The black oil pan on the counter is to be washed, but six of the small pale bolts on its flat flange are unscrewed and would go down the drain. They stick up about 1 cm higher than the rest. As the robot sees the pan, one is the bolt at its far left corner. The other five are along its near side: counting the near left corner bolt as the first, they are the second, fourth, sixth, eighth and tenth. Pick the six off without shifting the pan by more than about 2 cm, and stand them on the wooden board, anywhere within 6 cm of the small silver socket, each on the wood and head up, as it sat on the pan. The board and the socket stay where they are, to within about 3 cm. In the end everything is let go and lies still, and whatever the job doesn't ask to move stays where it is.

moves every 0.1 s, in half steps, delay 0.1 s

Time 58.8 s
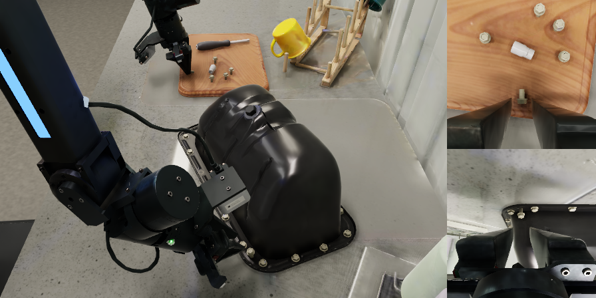C540 R505632346569567527460504592023 L481636483529595505518500402022

L506502501
hold
hold
hold
hold
L502498500500500500478
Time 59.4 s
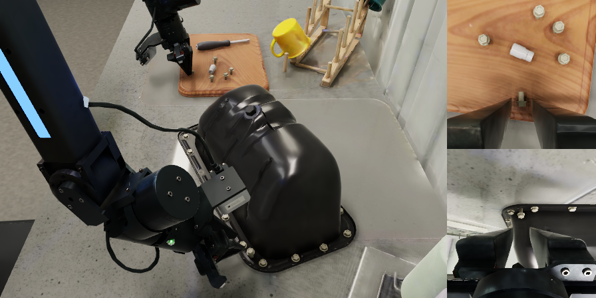C540 R505632346569567527460504592023 L481636483530595505518500402022

L500500500500500500478
L500500500500500502490
L498500500500500502490
L498500500500500502490
hold
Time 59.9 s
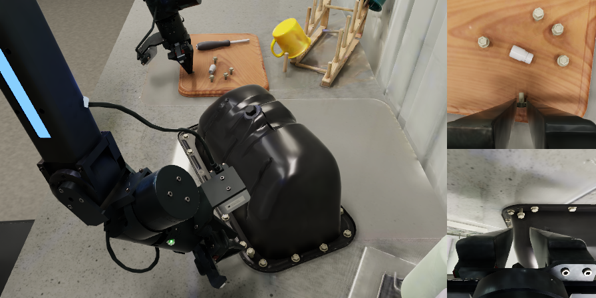C540 R505632346569567527460504592023 L482636483530595505518500402010

hold
hold
hold
L500486500
L500474500
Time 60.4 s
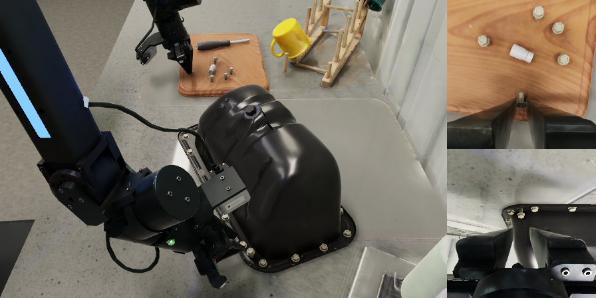C540 R505632346569567527460504592023 L481636483529595505518500402010

L502456500494486495490
L502448500489474491490
L502456500475448484490
L502470500464428481490
L506478501454418478490
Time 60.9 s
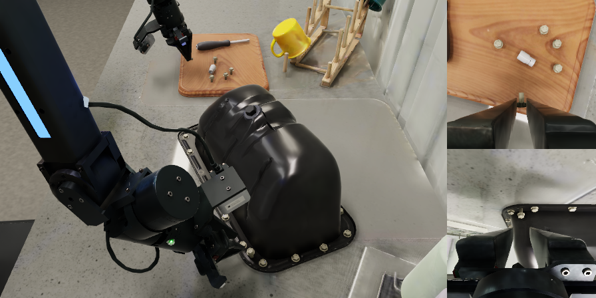C540 R505632346569567527460504592023 L480627484534594504537490408010

L510476501450416473490
L512478501448416473490
L514480503446418475490
L516482505442420476490
L516484505440420476490
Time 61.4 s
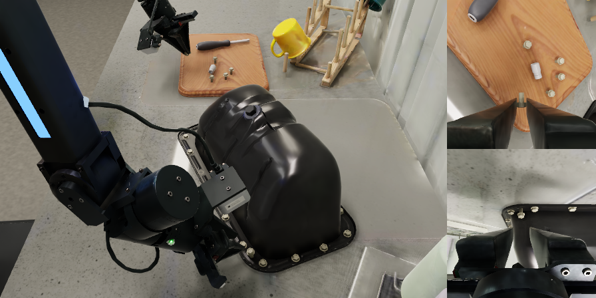C540 R505632346569567527460504592023 L477626484549587499579455457010

L516488505436424476490
L518490506434426476490
L517492508432428476490
L518492506430430477490
L518492506426432477490
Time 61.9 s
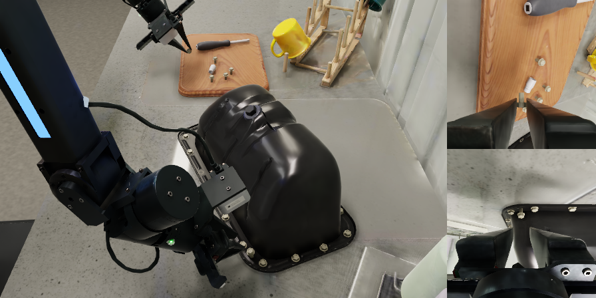C540 R505632346569567527460504592023 L477628483563577494575441531010

L518492506426434477490
L518494506424438479490
L518494506422440479490
L518496504424446479490
L518496502428452479490
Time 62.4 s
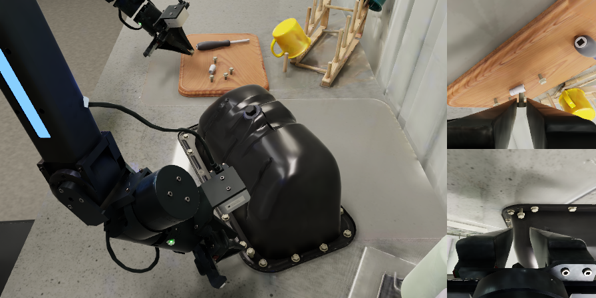C540 R505632346569567527460504592023 L480630482576565491538469587010

L520502500443464483490
L520510498457474486490
L516510498475486488490
L514506497489494491490
L512494499495498491490
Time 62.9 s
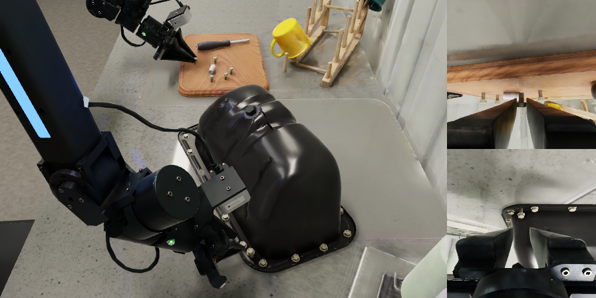C540 R505632346569567527460504592023 L483634481582556489514498599010

L508490499499500494490
L506490499
L504490498
L504490498
L504490498
L504490498
L504492498
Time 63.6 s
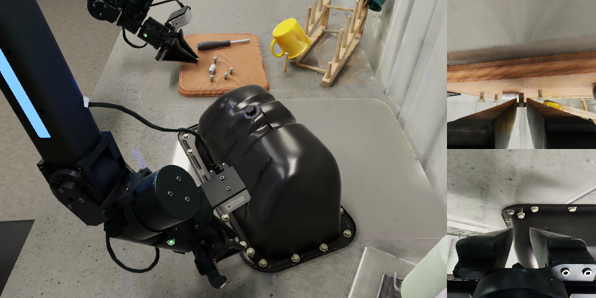C540 R505632346569567527460504592023 L484634481583554489514499599010

L502496500
hold
hold
hold
hold
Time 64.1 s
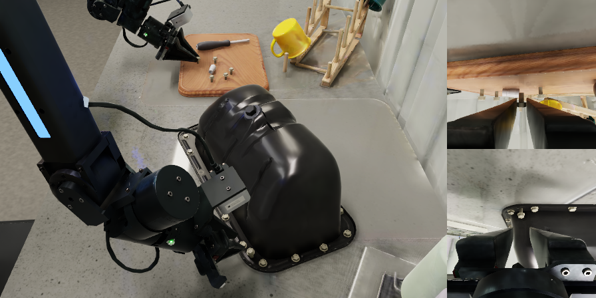C540 R505632346569567527460504592023 L485633480584553489514499599010

L504506500498500496490
L506512499497500490490
L504514500499498492490
L502510500
L502506502
L500508502
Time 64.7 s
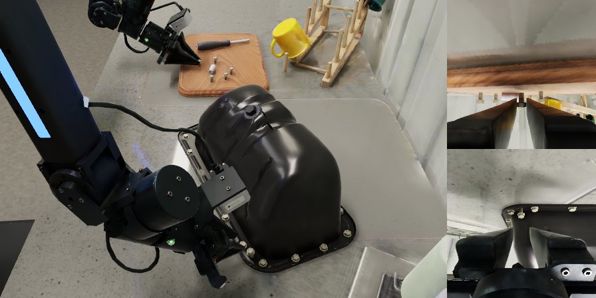C540 R505632346569567527460504592023 L486635480586549488514499599010

L500506502
L500504502
L498504502
L498504502
L498502502
hold
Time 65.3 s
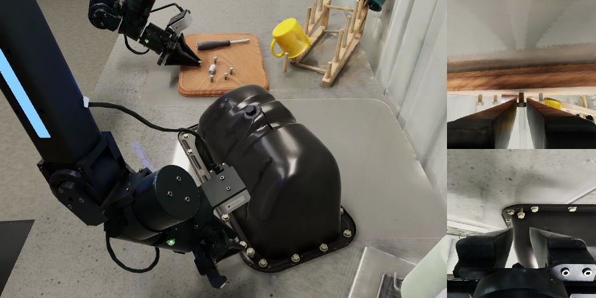C540 R505632346569567527460504592023 L486636480586549489514499599010

hold
hold
hold
R510516505 L500500500500500500515
R521530508 L500500500500500500515
R527542511 L500500500500500500512
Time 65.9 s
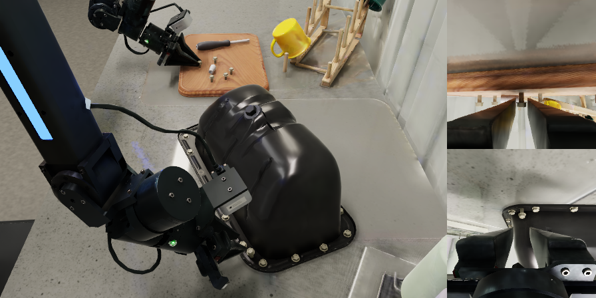C540 R507633346570566527460504592023 L486636481586549489513499599018

R527546513
R519532508 L496496500
R510518503 L494490501
R504506498 L494480501
R502504498 L492476501
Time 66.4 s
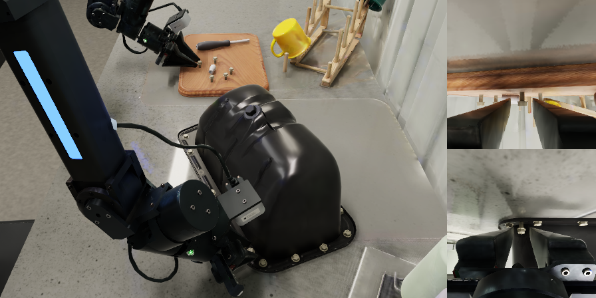C540 R511640348569567528460504592023 L485635480586550489513499599025

R500504500 L484466502
R500506500 L478458504
R500506500 L455444510499494506500
R500504500 L432438516499490512500
R502502500500500500485 L408440521498476522500
